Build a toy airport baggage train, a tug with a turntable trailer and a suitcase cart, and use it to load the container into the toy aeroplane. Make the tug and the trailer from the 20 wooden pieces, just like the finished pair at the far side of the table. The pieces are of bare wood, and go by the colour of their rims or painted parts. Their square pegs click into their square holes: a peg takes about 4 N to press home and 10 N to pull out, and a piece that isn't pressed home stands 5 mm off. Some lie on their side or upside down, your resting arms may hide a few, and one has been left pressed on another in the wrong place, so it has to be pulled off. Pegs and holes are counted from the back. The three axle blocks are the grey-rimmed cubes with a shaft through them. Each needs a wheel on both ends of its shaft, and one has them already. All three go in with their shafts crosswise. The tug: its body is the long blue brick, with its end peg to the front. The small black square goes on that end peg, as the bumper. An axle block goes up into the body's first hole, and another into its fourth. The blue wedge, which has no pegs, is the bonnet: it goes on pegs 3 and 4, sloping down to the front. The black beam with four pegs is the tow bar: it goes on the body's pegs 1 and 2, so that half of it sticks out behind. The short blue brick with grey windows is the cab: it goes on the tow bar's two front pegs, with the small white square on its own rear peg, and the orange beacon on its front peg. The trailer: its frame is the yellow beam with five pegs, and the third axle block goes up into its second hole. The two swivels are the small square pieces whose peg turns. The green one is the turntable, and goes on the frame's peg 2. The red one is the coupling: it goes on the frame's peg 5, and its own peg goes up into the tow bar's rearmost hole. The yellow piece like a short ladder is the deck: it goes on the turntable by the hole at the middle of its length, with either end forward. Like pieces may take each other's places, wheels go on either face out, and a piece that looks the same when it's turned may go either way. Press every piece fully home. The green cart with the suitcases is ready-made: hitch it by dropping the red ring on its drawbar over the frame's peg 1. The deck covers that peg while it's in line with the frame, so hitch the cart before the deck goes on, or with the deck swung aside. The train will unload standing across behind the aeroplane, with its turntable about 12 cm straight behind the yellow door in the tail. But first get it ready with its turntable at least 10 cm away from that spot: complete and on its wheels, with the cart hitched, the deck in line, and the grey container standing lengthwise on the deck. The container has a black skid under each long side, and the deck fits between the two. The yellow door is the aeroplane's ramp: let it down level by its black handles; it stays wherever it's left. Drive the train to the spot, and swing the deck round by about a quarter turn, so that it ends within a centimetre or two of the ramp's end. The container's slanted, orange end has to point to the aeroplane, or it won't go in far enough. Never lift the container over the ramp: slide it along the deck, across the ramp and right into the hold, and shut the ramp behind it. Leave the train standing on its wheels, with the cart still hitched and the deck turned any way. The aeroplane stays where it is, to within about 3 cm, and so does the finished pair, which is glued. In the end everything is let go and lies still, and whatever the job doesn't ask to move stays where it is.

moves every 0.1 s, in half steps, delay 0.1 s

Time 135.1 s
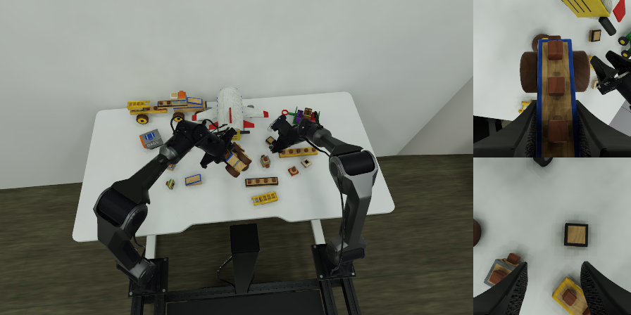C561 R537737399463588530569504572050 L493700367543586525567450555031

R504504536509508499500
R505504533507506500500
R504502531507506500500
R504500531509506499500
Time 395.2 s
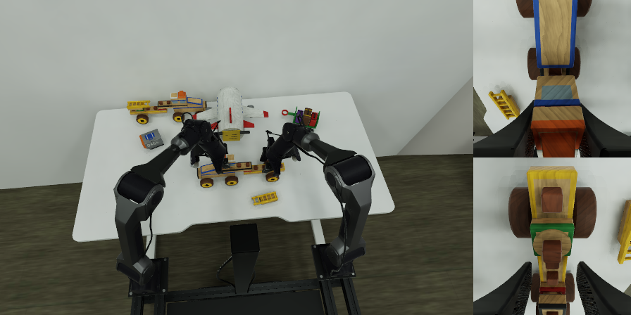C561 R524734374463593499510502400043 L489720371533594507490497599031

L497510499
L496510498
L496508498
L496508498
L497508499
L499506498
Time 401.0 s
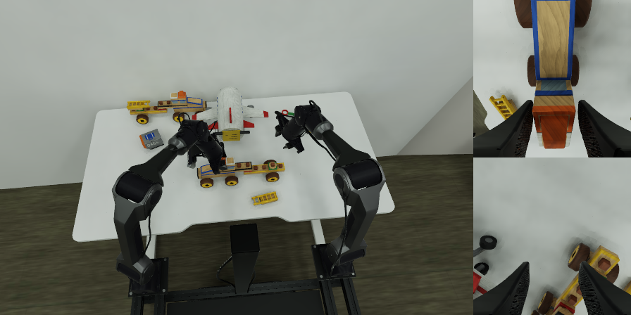C561 R542718393481595523552529420047 L486721371533594506490497599043

R553500566523466470500 L500492500
R553500566522466468500 L500496500
R554500567521466467500
R556500566520466468500
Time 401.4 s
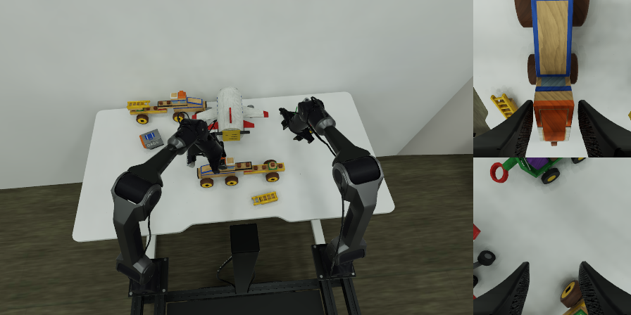C561 R551718402491595531570528434047 L486720371533594506491497600043

R556502566518466466500
R554504567517466467500
R553506566516466466500
R549508563514468467500
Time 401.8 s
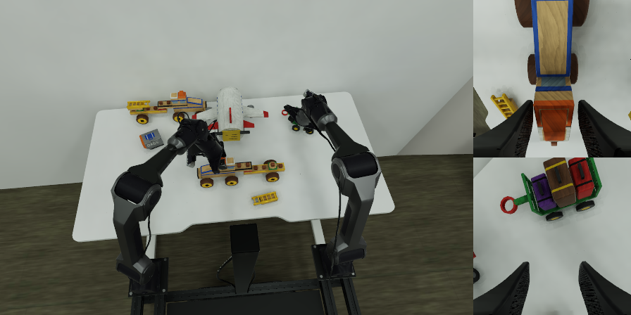C561 R560718411501592538585519451047 L486720371533594506491497600043

R543510558513472470500
R536510551510476475500
R523508535508484483500
R516512528507488488500
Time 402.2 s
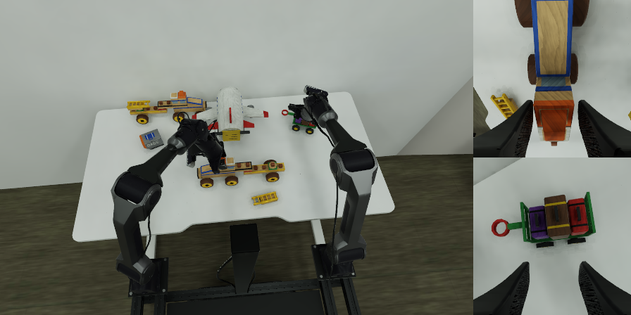C561 R567719419509590543593508464047 L486720371533594506491497600043

R512514528506490491500
R510516527504490492500
R509514525504492492500
R510512522504492492500
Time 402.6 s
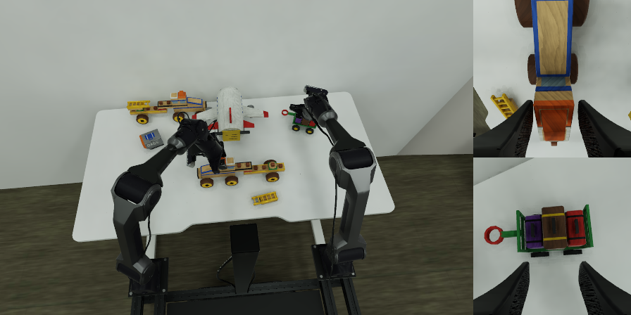C561 R569721422511589545595505468047 L486720371533594506491497600043

R508512523504492492500
R508512523503492493500
R507510522504492495500
R505508516504494495500
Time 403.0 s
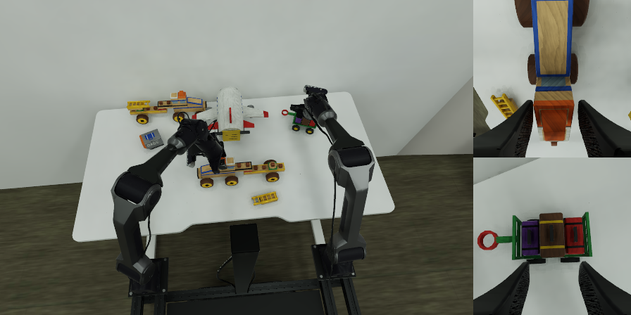C561 R570723424512588546595502470047 L486720371533594506491497600043

R502504513503496498500
R499504510
R499504510
R498504508
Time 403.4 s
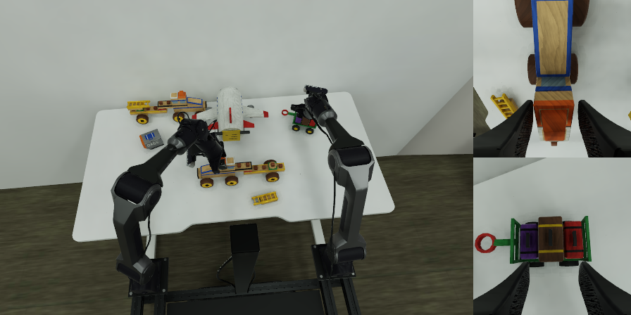C561 R571723425513588546596501471047 L486720371533594506491497600043

R498504508
R500504507
R499502506
hold
hold
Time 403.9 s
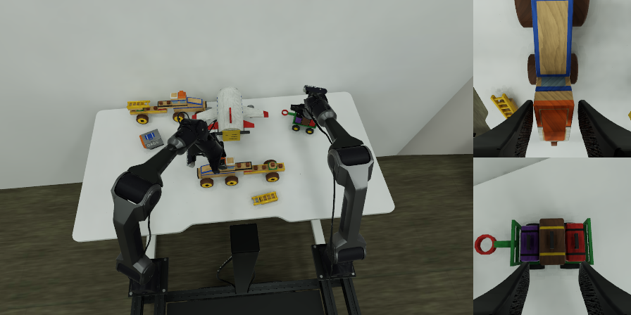C561 R571724426513587547596501472047 L486720371533594506491497600043

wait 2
R501512509
R501524516500498500500
R500530519
R502524513
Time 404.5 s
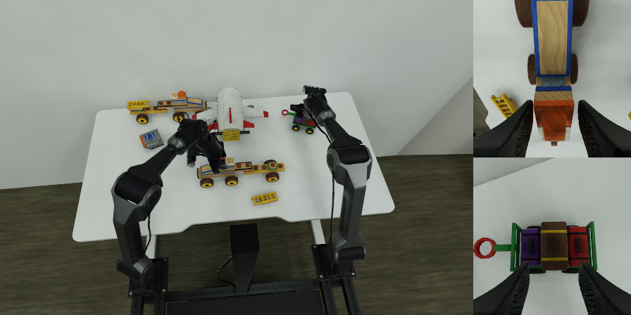C561 R571726427512587548596501473047 L486720371533594506491497600043

R502520511
R502514511
R502514511
R504514509
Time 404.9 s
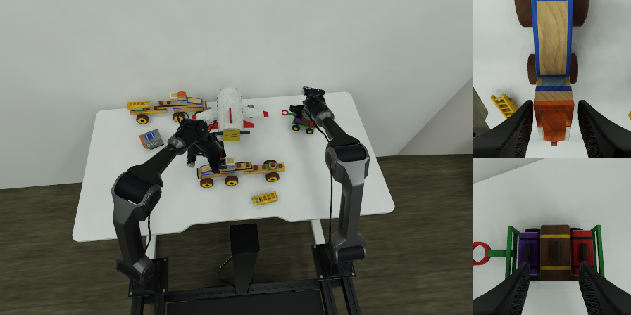C561 R571730429512587547596501473047 L486720371533594506491497600043

R504514509
R504514509
R503512508
R502508503
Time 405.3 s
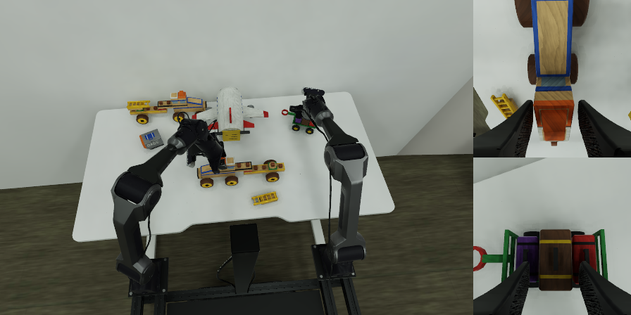C561 R571732431512587548596501473047 L486720371533594506491497600043

R502510499
R503510498
R503510498
R503510498499500498460
R503510498499500498460
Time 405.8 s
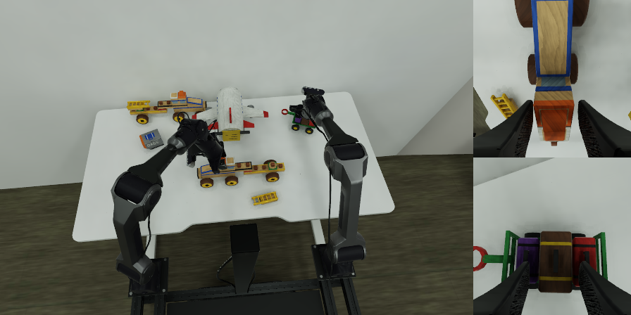C561 R571731432512587549596501474040 L486720371533594506491497600043

R502510496497500499468
R501510494497500499471
R501508494497500499471
R501508494498500501471
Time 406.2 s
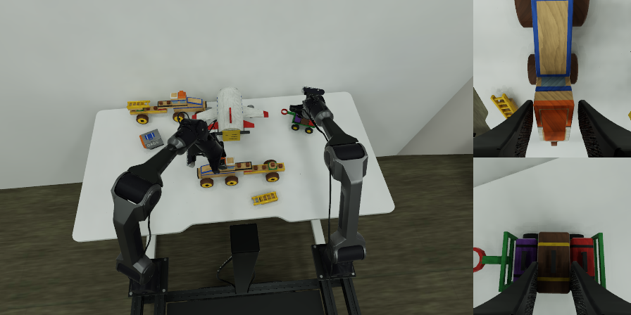C561 R572731432512586549597501474030 L486720371533594506491497600043

R501508494
R502508496
R499508496
R499508496
R499506496
R499508496
R499508496
R499508496
R496478493
R492448491500498500490
R486440464500492500490
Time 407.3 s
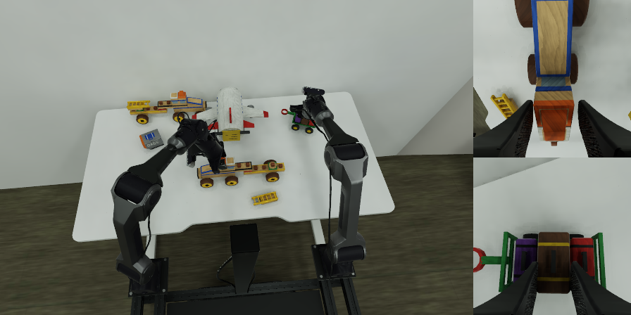C561 R572731432512586549597501474030 L486720371533594506491497600043

R477430441501486502490
R471426442507484503490
R469428442509482503490
R465432439512482504490
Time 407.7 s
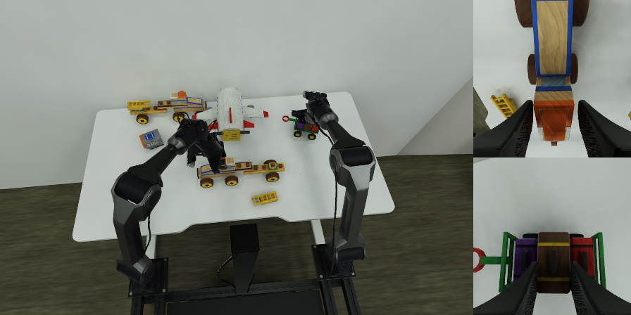C561 R572728421511589544598499479030 L486720371533594506491497600043

R464438438512482504490
R466446434512482504490
R469452432512482504490
R470456433511482502490
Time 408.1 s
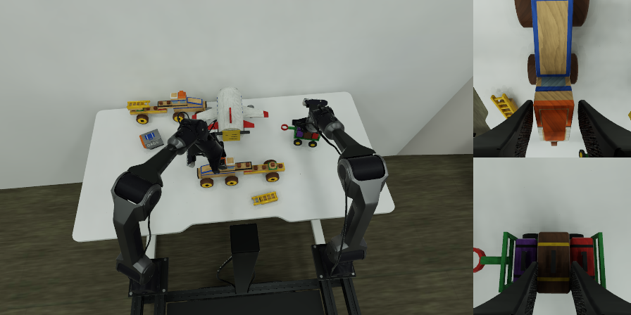C561 R569724408506589545599499487030 L486720371533594506491497600043

R472462432511482502490
R474468431512484504490
R473472434512484504490
R476478434511486505490
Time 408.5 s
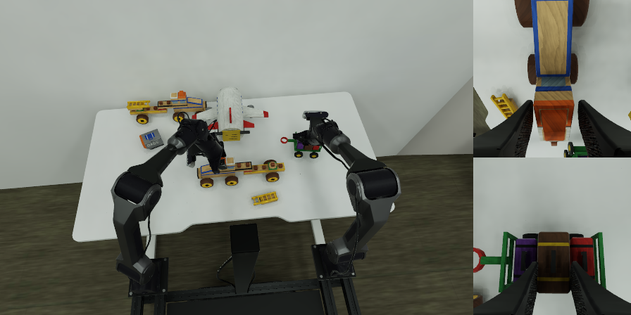C561 R568724394503589545600499496030 L486720371533594506491497600043

R477482441512486504490
R479482449512488504490
R480480463512490504490
R482482476512490504490
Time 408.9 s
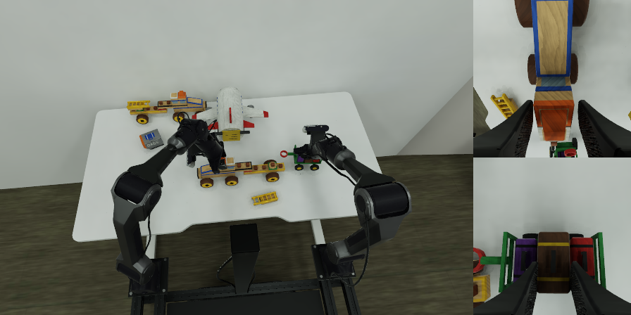C561 R567726381500589545600500501030 L486720371533594506491497600043

R482484483512492504490
R483484489511492502490
R481482493512494504490
R483480497512496504490
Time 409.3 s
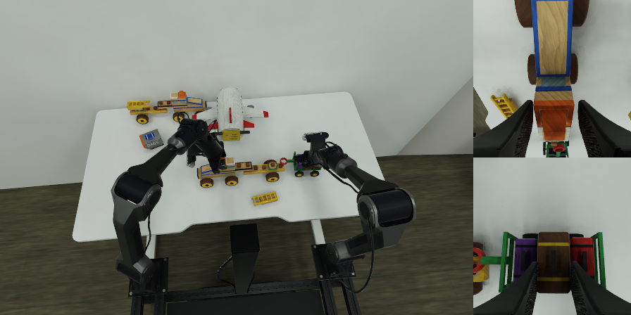C561 R566728376498589545600500505030 L486720371533594506491497600043

R484480498512496504490
R486480500509494503490
R486482497508494502490
R487482499508494502490
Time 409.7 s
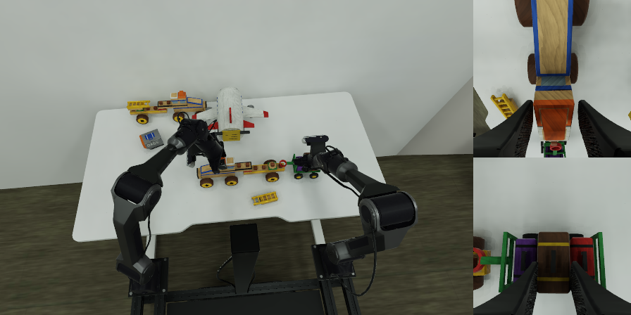C561 R566729374497588547600500506030 L486720371533594506491497600043

R488484501508496502490
R487482502506496501490
R488482503506496501490
R488482503506496501490
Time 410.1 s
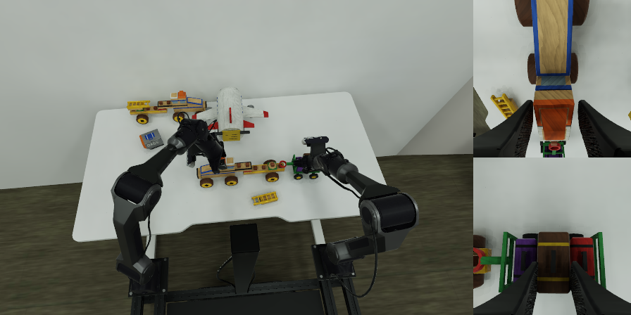C561 R565729374496588547600501506030 L486720371533594506491497600043

R488482503506496501490
R492482506
R496486505
R498490504
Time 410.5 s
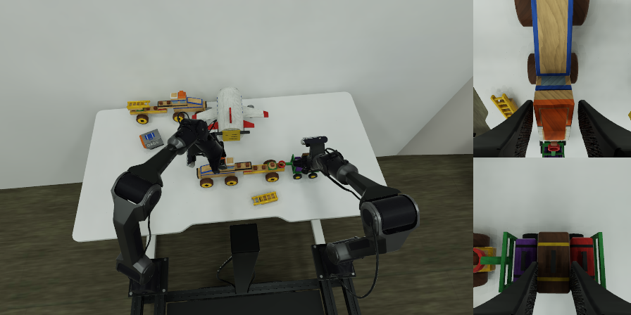C561 R564728373496587548600501508030 L486720371533594506491497600043

R498492504
R498496504
R498496504
R501496504
R501496504
hold
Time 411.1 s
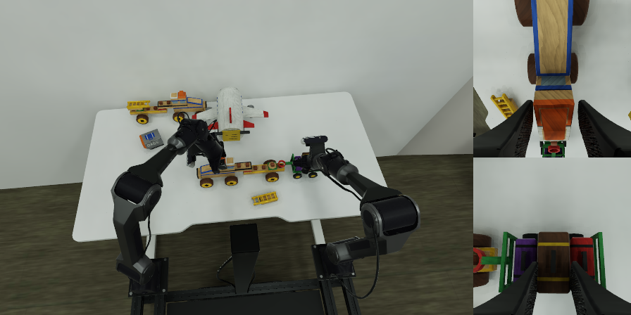C561 R564727374495587549600501509030 L486720371533594506491497600043

hold
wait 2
R498506501500498500490
R498512504500494500490
R498512504
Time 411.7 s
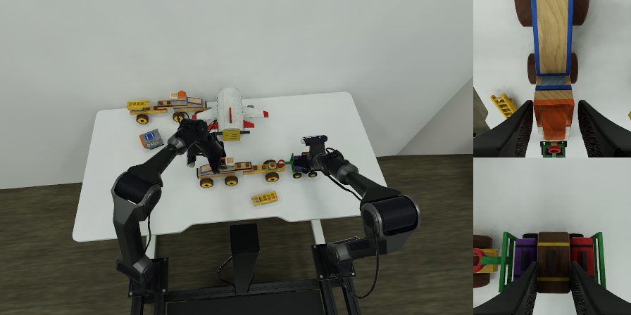C561 R564727374495587549600501509030 L486720371533594506491497600043

R499512503
R504510502
R504510499
R504510499
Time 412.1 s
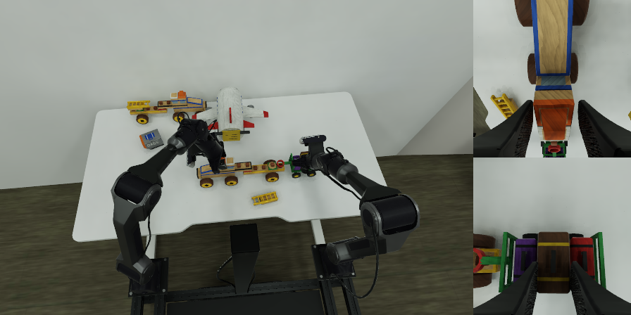C561 R563727374493587550599501512030 L486720371533594506491497600043

R504510499
R504508499
R503506498
R502506496
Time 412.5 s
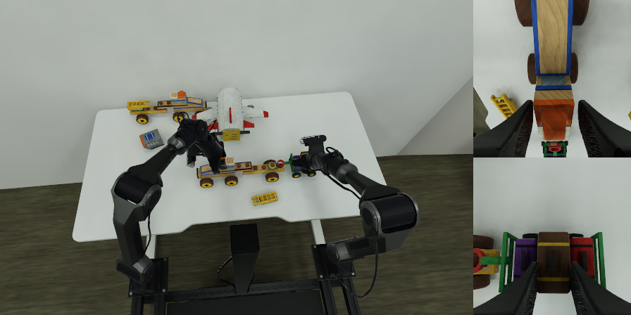C561 R563728375494587550599501511030 L486720371533594506491497600043

R501504497
hold
hold
hold
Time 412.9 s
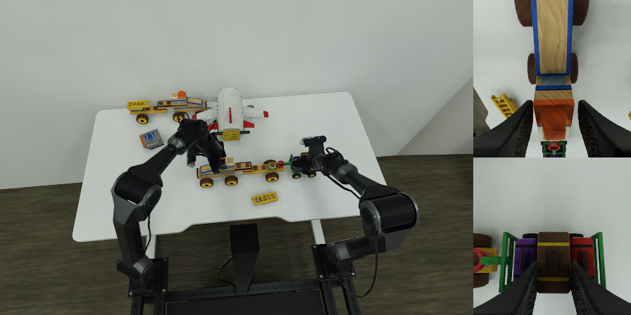C561 R563728374494587549599501511030 L486720371533594506491497600043

R500502500
R500506500
R500510500
R501512502
R501510502
R501510502
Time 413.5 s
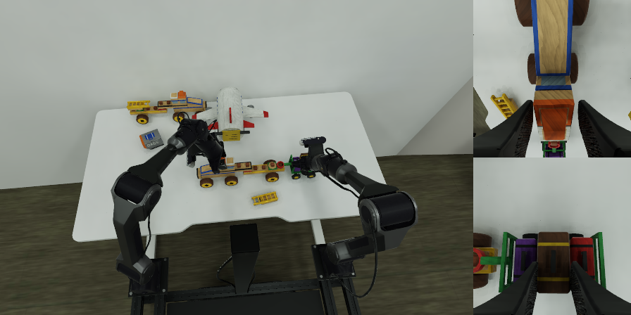C561 R563730374493587549599501511030 L486720371533594506491497600043

R503510501
R503510501
R503506501
hold
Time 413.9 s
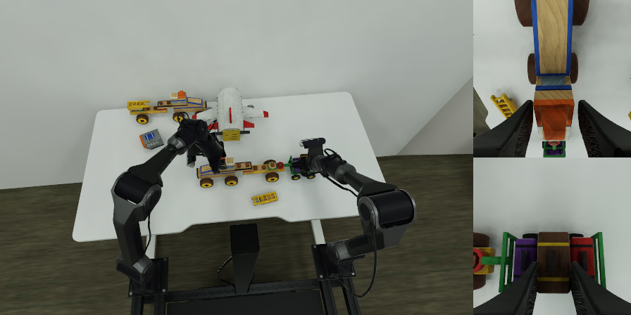C561 R563731374493587549599502511030 L486720371533594506491497600043

hold
hold
hold
hold
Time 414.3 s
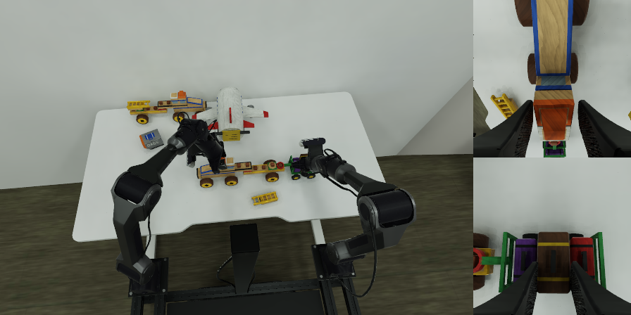C561 R563731375493587549599501511030 L486720371533594506491497600043

hold
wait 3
R500502500500500500514
R498502501498500501510
R498478487498500501507
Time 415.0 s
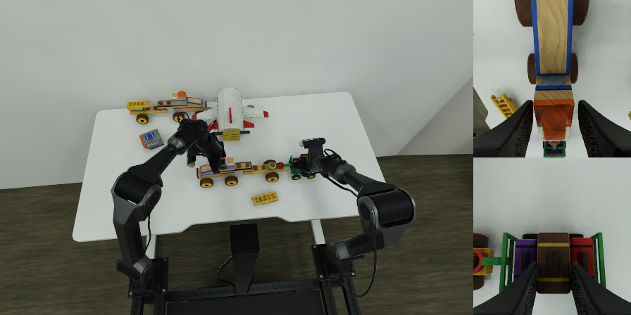C561 R564731375493587550599501511035 L486720371533594506491497600043

R500454471
R494452458493510507500
R487462451488518515500
R482494447480526520510
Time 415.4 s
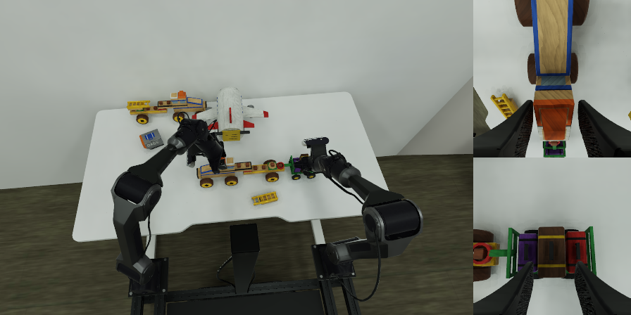C561 R564726371494587549600503508039 L486720371533594506491497600043

R477520443475530524510
R477540441469532523506
R477550436467534522500
R479554435466534520500
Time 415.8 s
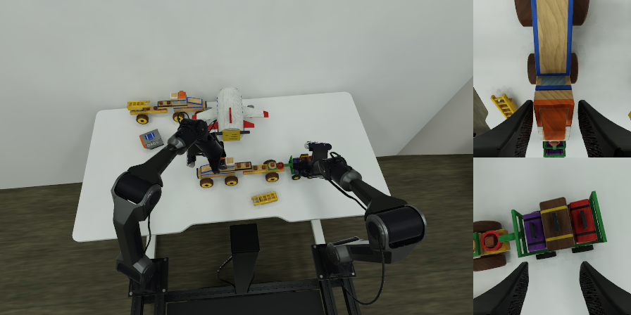C561 R561728363490591539598516488049 L486720371533594506491497600043

R480558434464534519500
R482554433463534517500
R480550434463536517500
R480546434464536514500
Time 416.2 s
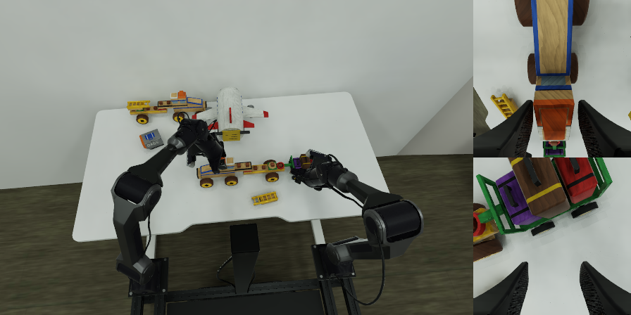C561 R559735356488595528592521468049 L486720371533594506491497600043

R479542435464536514500
R479536439464536514500
R479530442464536514500
R475524447464538514500
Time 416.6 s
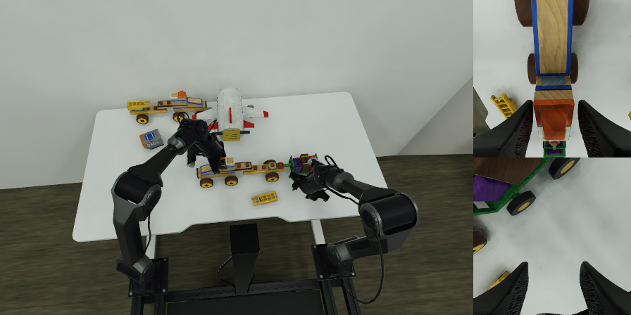C561 R557741349485598515581521446049 L486720371533594506491497600043

R472518451464538514500
R471510459465538516500
R465502465468538517500
R458492480470538520500
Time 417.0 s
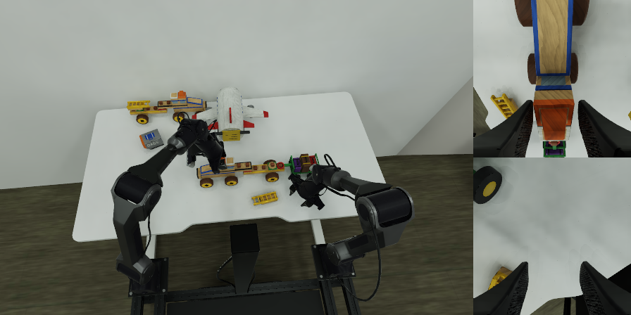C561 R553744344479598504566517427049 L486720371533594506491497600043

R455486489471538522500
R450478497471536524500
R449474503472536526500
R445474508473534528500
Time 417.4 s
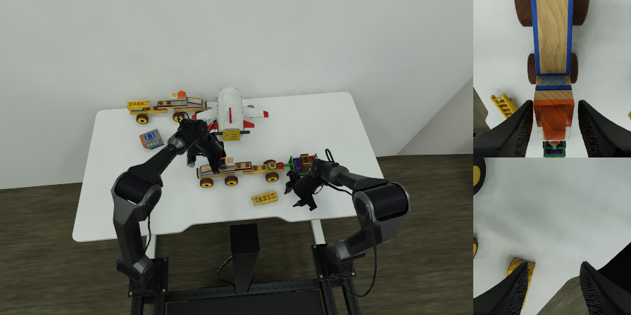C561 R547742344469595497547513413049 L486720371533594506491497600043

R444476510474530527500
R452480508479522523500
R458490502482514517500
R463500498486508512500
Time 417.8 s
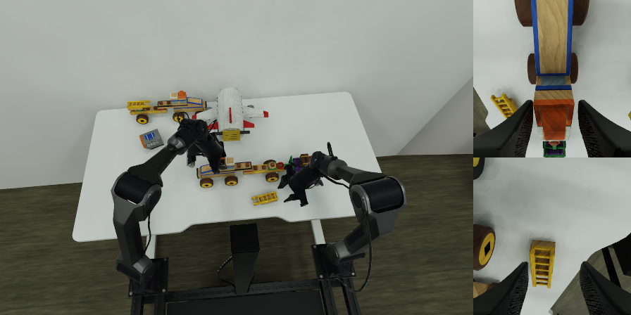C561 R540739347457590494531508405049 L486720371533594506491497600043

R466504496487506509500
R470504494489504509500
R470502494491502508500
R471502495493502507500
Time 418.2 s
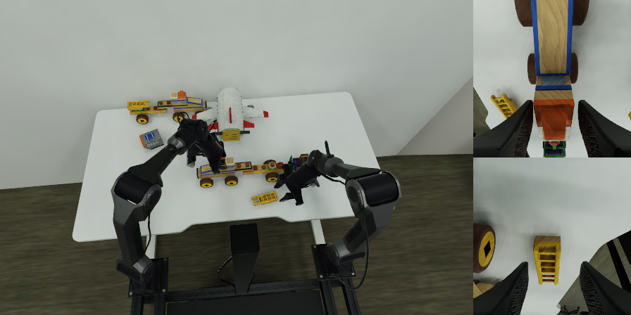C561 R537740348454588491526504404049 L486720371533594506491497600043

R472502497493502507500
R474502498494502506500
R479500497496500505500
R483496497
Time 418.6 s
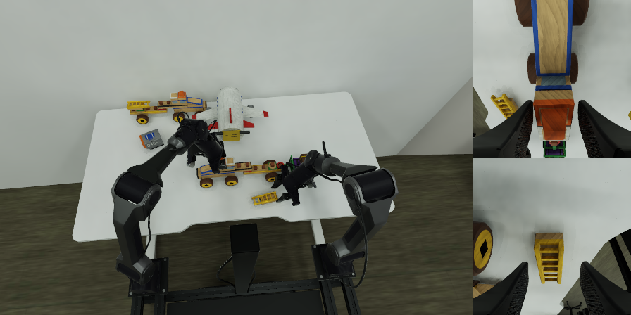C561 R535742348452587490524503403049 L486720371533594506491497600043

R487496494
R488496496
R487496494
R488496493
R489496495
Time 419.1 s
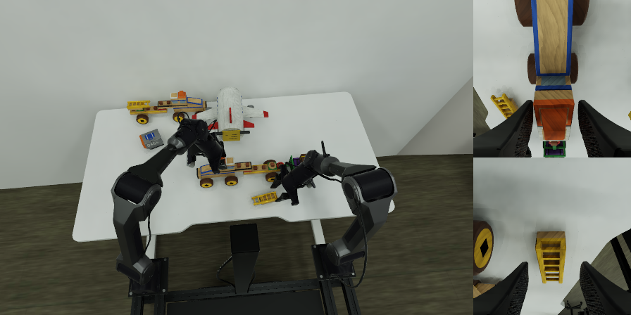C561 R534742348452587491524503403049 L486720371533594506491497600043

R494496494
R497498495
R497498495
hold
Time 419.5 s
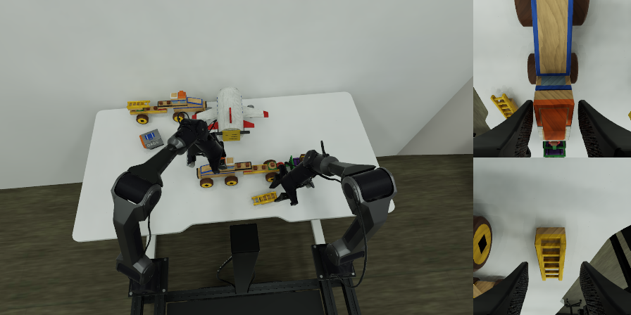C561 R533741348451586490524502403049 L486720371533594506491497600043

hold
hold
hold
R484510501
R471518500
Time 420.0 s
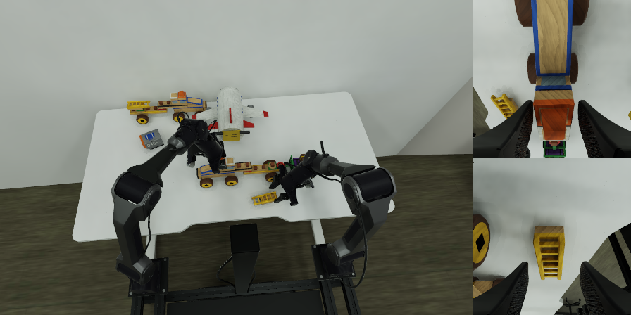C561 R533741348451586489525502403049 L486720371533594506491497600043

R465520502
R474516505502500499500
R483516507
R489520505
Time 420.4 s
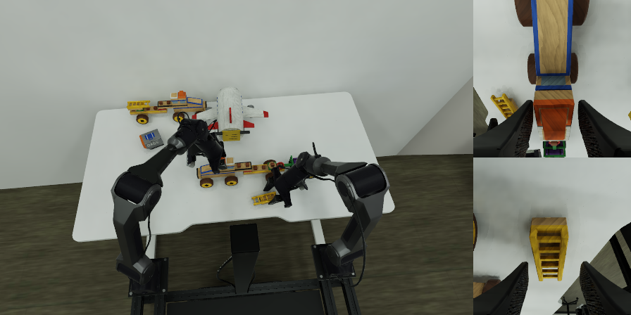C561 R527744346450586487526501404049 L486720371533594506491497600043

R492520506
R493520504
R495518503
R494518502
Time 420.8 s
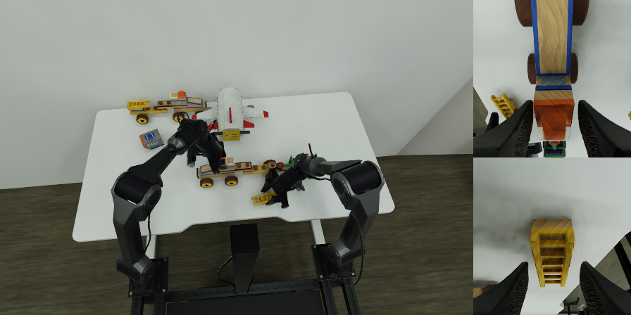C561 R525747347450586487526501403049 L486720371533594506491497600043

R496520501
R497516499
R502510499
R504506499
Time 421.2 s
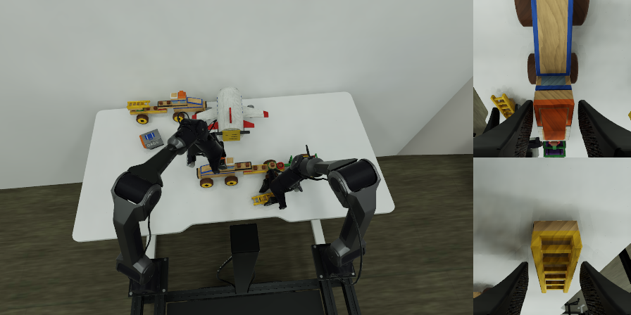C561 R524749347450586488526501403049 L486720371533594506491497600043

R506506498
R506506498502500499460
R506506498502500499460
R506506498502500499466
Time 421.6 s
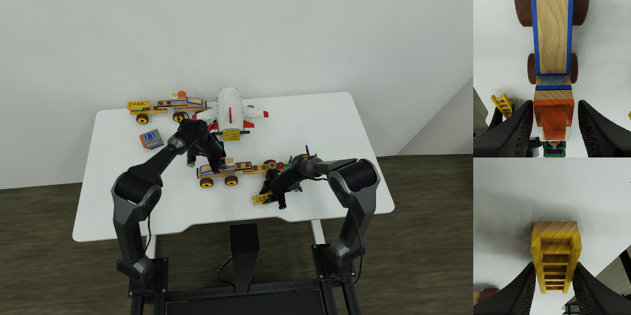C561 R524749347450586488526502403033 L486720371533594506491497600043

R504504499502500499470
R503504498499500498470
R503504498499500498470
R503504498
R503504498
R503504498
R503504498
R503504498
R503504498
R503504498
R501502497
R502502499
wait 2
R502472499498502501490
R501442497
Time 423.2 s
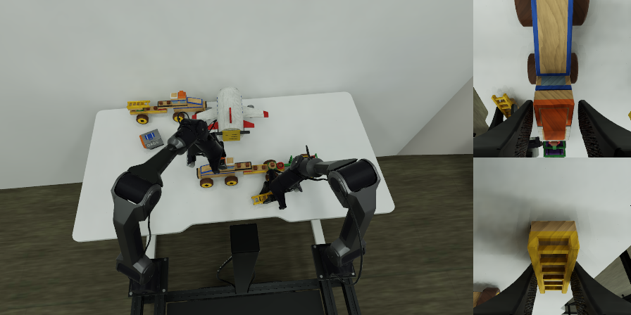C561 R524749347450586488526502403031 L486720371533594506491497600043

R506410506498506508490
R509384518501508516490
R513400549501512509490
R516422571498516501490
